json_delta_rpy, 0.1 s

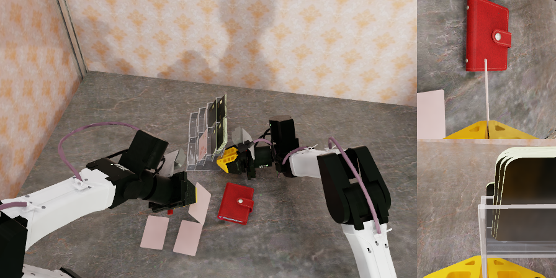R 437 72 44, -14 97 -20, 99 15 1, 2. L 262 115 122, 33 -60 -73, -1 -78 63, 1. Camera -193 -1 868, 64 11 -76, 17 -99 0

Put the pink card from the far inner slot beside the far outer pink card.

{"right": {"grip": 0.00}, "left": {"position": {"x": -12.7, "y": -11.0, "z": -13.1}, "rotation": {"roll": -2.0, "pitch": -0.3, "yaw": -0.5}, "grip": 0.00}}
